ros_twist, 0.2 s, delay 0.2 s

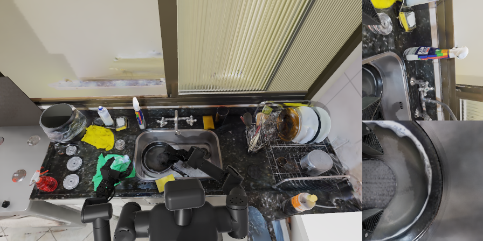R 478 131 41, 20 72 -67, 96 -27 0, 87. L 370 331 316, 91 -27 -30, -28 -96 1, 108. Camera -93 9 1408, 55 -2 -84, -4 -100 0

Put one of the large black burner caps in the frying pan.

right_twist: {linear: {x: 0.000, y: 0.003, z: 0.004}, angular: {x: 0.00, y: 0.00, z: 0.00}}
right_gripper: {position: 0.068}
left_twist: {linear: {x: 0.000, y: 0.000, z: 0.000}, angular: {x: 0.00, y: 0.00, z: 0.00}}
left_gripper: {position: 0.108}
